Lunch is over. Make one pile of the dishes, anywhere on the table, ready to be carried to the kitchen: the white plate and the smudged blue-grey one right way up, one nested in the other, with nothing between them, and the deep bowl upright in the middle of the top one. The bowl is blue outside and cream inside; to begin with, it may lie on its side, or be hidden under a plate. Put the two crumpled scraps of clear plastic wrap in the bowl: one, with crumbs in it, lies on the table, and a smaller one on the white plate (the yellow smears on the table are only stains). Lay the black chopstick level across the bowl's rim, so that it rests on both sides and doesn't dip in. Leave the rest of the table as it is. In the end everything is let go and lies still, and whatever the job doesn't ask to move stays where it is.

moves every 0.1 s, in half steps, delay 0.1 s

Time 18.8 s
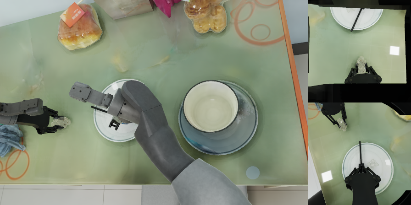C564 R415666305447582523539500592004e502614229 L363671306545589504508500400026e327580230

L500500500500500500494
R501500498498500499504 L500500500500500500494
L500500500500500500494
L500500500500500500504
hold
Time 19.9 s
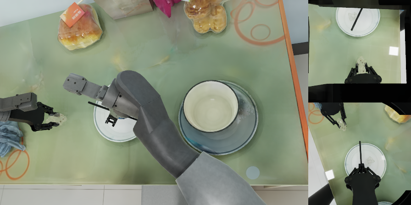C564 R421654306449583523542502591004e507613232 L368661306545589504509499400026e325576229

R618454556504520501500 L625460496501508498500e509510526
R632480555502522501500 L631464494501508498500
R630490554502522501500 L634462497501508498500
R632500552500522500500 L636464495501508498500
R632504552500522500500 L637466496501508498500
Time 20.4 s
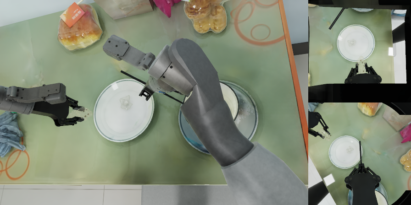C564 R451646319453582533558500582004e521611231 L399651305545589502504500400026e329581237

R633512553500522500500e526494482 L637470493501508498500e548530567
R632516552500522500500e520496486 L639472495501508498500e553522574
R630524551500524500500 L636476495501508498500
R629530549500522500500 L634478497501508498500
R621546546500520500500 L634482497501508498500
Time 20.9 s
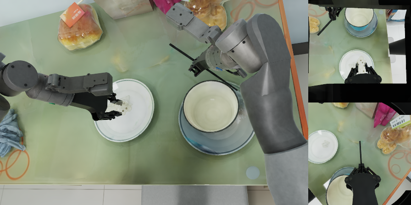C564 R484650332460582541572500570004e528609229 L433645304545589499499500400026e343590253

R615554543500520500500 L636484495501508498500
R583550532499516502500 L636486492500506500500e594502572
R556542524500510500500 L634486494500506500500e598494568
R522522514 L626488497502508501500
R503504505 L623490495500506500500
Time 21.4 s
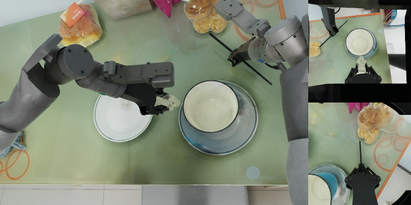C564 R507662340466583545580499560004e529609230 L467642302545589497494500400026e366593269

R495496503 L595494497
R495496503 L568496497500504500500
R495496503 L533498502
R495496503 L512498502
R497496503
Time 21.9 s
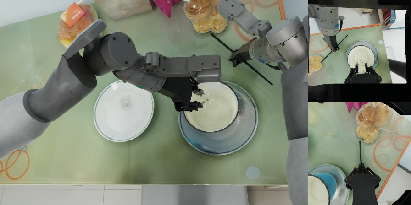C564 R507662340466582545580500560004e529609230 L484640302545589496491500400026e383592275

hold
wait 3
R502522491 L507530495
R504546483 L515560492
R506558481 L519592487
R502550488 L523604491
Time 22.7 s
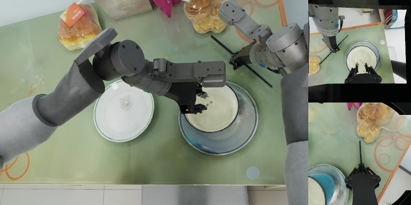C564 R507667340466582547580499560004e527609229 L487648302545589496490501400026e385595272

R501528496499502502516 L518588492
R501512496499502502516 L512566492
R503504497498500499511 L505532497500498500520
R501504496 L501512496500498500520
R501504496 L501500498500500500514
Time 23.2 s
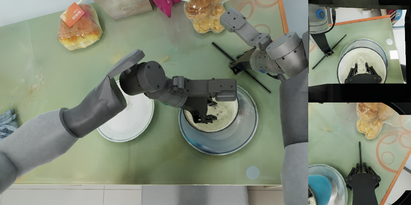C564 R507671339466582546580500560019e526610229 L490664301545589496491500400037e390600267

R503504497
R503502497
R503502497
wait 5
R501472498 L492468501
R501442498 L485434503
R497408479503502508506 L479398506
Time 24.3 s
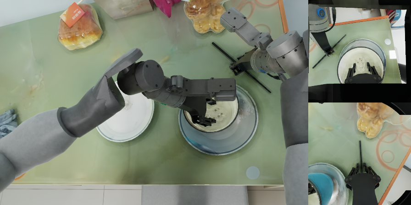C564 R507668338466583545580501559019e527610227 L489660300545589495491500400045e388599268

R496396452504506514506 L475382508
R498408422503508515511 L452414504514502499500
R495420407503506518508 L430456496524502502500
R493446397501504514507 L398500478533504507495
R495464395502504507500 L381522467540508508495
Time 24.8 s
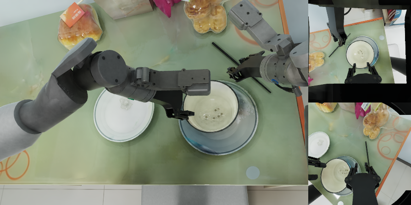C564 R506647321458577548582510556031e531608212 L476642300543590506490512401044e374594270

R489482414e501478409 L372534459540508508493
R491492437e503478432 L375534456540508508495
R499498467 L375534456540508508494
R499496492 L374534453539508510500
R499494502 L373536452539506510494e392452368
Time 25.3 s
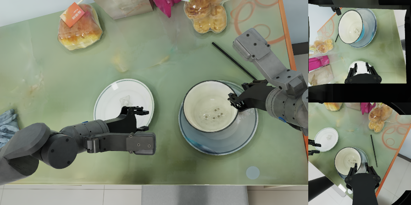C564 R505644305457577548583512554033e531605194 L444648294538583541482550415034e343591250

R497494503 L373538449538508508500e406434370
R497496503 L374540450533506510494
R497496503 L375538456533504510500
R499496504 L403534462525504508500
R500496503e512496502 L427530469516502509500
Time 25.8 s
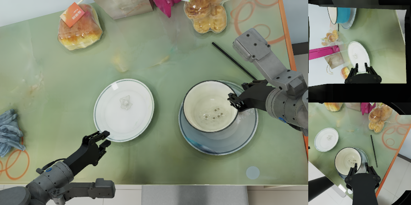C564 R505644305457576548583512555033e531605194 L414655286536566566474575440027e323575226

Re510496501 L466514484507502504500
L488510490
hold
hold
hold
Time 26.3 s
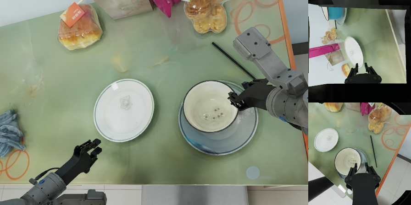C564 R505643305457576549583512555033e532604194 L408658283535563569472578444026e321571223

hold
hold
R487522510 L505522515
R472544518 L514542530
R467556520 L519546542503500500493
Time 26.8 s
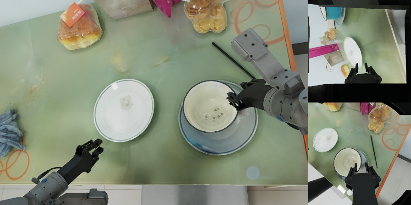C564 R503646306458576549583511555033e531605195 L408661285535563569472577443026e322573223

R473554519 L520540544503500500493
R483544517 L517530536500500500495
R487532512 L512518529
R494516508499500502467 L506508518503500500481
R496504505499500502467 L503502508503498500481
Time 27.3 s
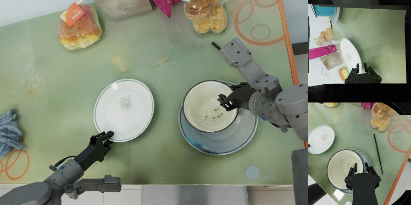C564 R499657310457576549583512555027e526608198 L412669292535563569472578444014e327582226

R500500503500500500479 L502500501500500500491
R502502501 L500504497
R504504501 L497504497
R504504501 L497504497
R504504501 L498504496
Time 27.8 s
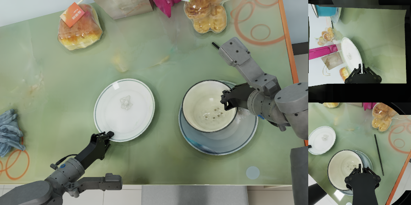C564 R498656310456576548583512555003e526608199 L412669293536562570472578445005e327582226

R503504500 L498504496
R503504500 L498504499
R503504500 L498504499
R503504500 L498502499
R503504500 L498502499
R503504500 L498502499
R503504500 L498502499
R503504500
R503504500
R503504500
R503504500
R503504500
R504472501 L500472497508500497496
R504440501 L501440498518500492496
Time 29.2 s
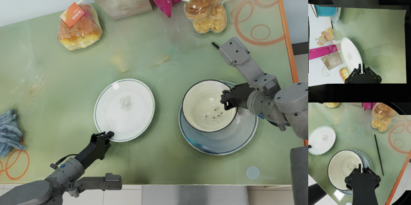C564 R498656310457576548583513555003e527608200 L412668293535562570472578445005e327582226

R520432533502500501498 L536424501520510488497
R532440561 L571418506518520489500
R554464591 L606426509513532490500
R562482603 L620440510508536494500
R564490607 L628452510507538495498
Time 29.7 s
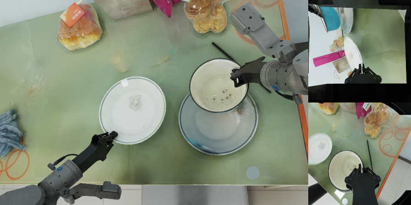C564 R507646322457577548583513554003e534607212 L424658290548556567467583454003e326580227

R564488607 L631454512508538494498
R561488607 L630466511507538495498e544552535
R561488604 L630474511507538495498e553554537
R548488583e523460580 L626478513505536494498
R536486565e521462562 L622482515507536495498
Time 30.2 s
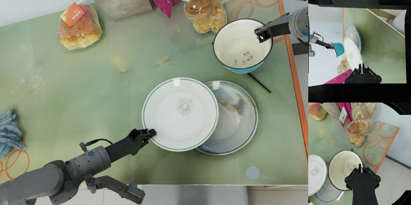C564 R523646347457577548583513554003e540601235 L454656289568558545453582467003e336591237

R520490535 L599482513507528495498
R501488514 L577482511505522494498
R495490503 L546482511505512494498
R496492502 L523478510506504492498e510508501
R496492502 L513478509505500494498e502506494
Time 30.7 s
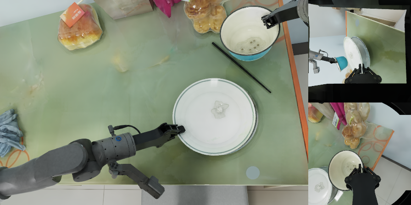C564 R527646353458577548583512554003e542597242 L470657289575558532447581476003e346597246

R495492503 L513474509505500494498
R497492503 L514472512506500492498
R499494502 L515472510506500492498
L509482508
L507488504
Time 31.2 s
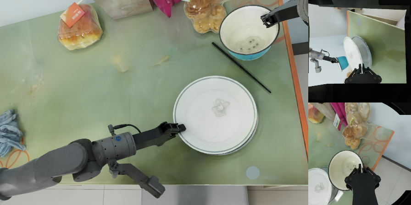C564 R526645353457576548583513554003e542597242 L471655290576556533449583477003e346598245

L503492503
L502496501
hold
hold
hold
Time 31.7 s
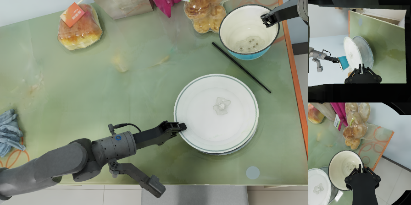C564 R526645353457576548583513554003e542597242 L472654290577555533449583478003e347598245

L505528504497500503498
L511554509496500505498
L507556504
L503546497
L502524494499502502514
L504506495499502502511
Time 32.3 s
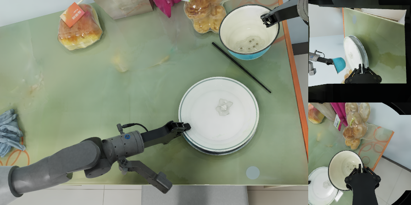C564 R526645353457576548583513554003e542597242 L473664292576557533448582477004e350600246

L504500495499500502507
L501502496
L501502496
L501504496
L501504496
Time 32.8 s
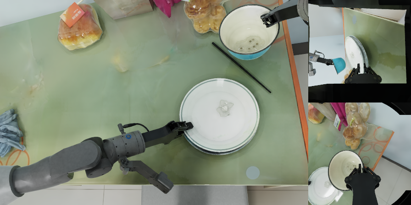C564 R526645353457576548583513554003e542597242 L474664292575557533448582477014e351601246

L500504497
L500504497
L500504497
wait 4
L481486492
L463472484
L456454484
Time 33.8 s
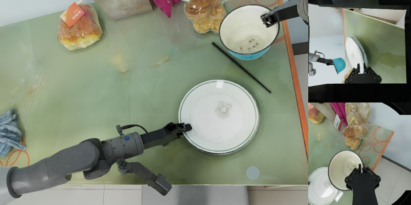C564 R526645353457576548583513554003e542597242 L472662290575558532447582477014e349600246

L459442486497498500500
L487456502482488500507
L513478519466478503507
L535486533456470502514
L544490538448466503510
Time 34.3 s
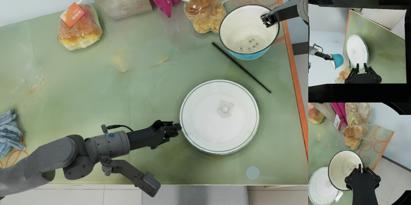C564 R526645353457576548583513554003e542597242 L468654289571565528450574455021e347597245

L549492542445464503515
L549492544446462504510e596540527
L547494543445462503515e600532528
L548494539443462502511
L544496540446464504515
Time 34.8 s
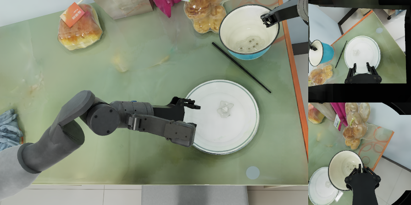C564 R526645353457576548583513554003e542597242 L480654297561578512470536412044e368606253

L544494540448466506510
L532496533461474503509
L522496527472480502505
L508502512485488503500
L503500508
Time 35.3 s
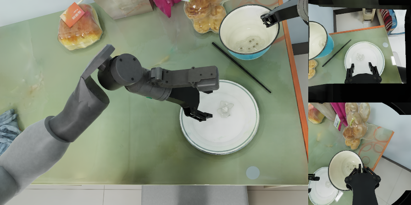C564 R526645353457576548583513554003e542597242 L489653303557582496492501400059e386605260

L497502503e495496506
L497500503e492496506
L495502503
L496502502
hold
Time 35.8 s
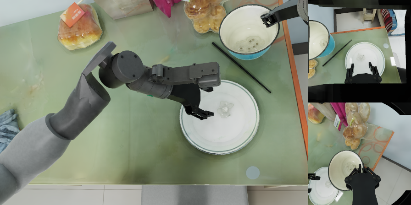C564 R526645353457576548583513554003e542597242 L489653304557582496493500400060e387605261

hold
hold
hold
L527528496501492498507
L552554492501482498507
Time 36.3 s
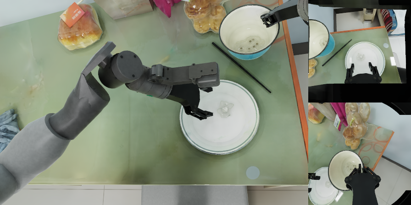C564 R526645353457576548583513554003e542597242 L490654305557582498495501400061e387605261

L546566484496486499500
L529562491496494499500
L513544500
L507524498
L503510500499500502494e498494512
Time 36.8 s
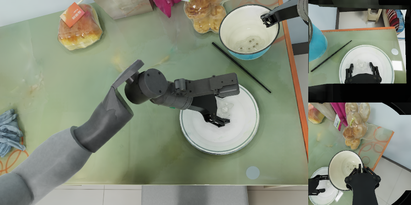C564 R526645353457576548583513554003e542597242 L498667303558581501502500400066e395608255

L500504500499500502494e495494512
L496502505502500501488
L496502502502498501488
L497502500502500501488
L498502499500500500488
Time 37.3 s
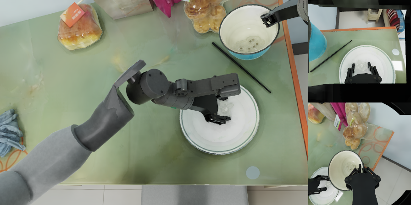C564 R526645353457576548583513554003e542597242 L498667303558582502502500400051e395608256

L500502500500500500488
L499502502499500502488
L499502502499500502488
L498502499500500500488
L500500497500500500488
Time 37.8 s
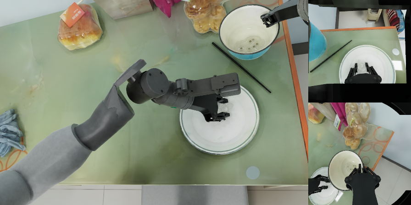C564 R526645353457576548583513554003e542597242 L498667303558582501502500400032e395607257

L500500497500500500488
L500500500500500500494
L500500500500500500494
L500500500500500500494
L500500500500500500504
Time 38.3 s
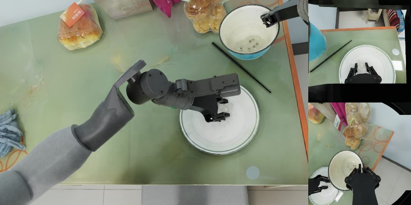C564 R526645353457576548583513554003e542598241 L498667303558582501502500400032e394608256

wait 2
R485498474 L494468500
R470496448 L490436499
R458498422 L452438504
R452498409 L411458503
R447498402 L374484503
R444498402 L367490499
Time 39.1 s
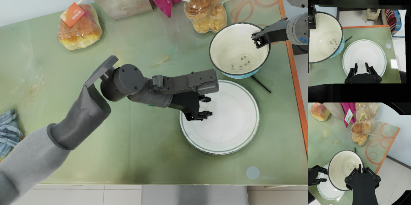C564 R518643337457576549583512554003e542602227 L484658302557582501502500400032e382607256

R447498405 L364496499
R449496406 L367496499
R459498425 L395496500
R469500444 L423496500
R487502473 L466494500
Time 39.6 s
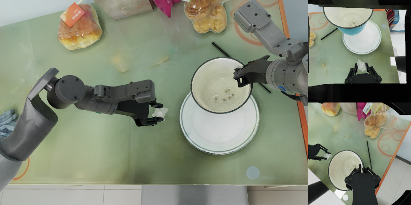C564 R506642317457576548583513555003e538604207 L453658302557582501502500400032e358604248

R495502490 L490496502
L504494501
L504494501
L502496501
hold
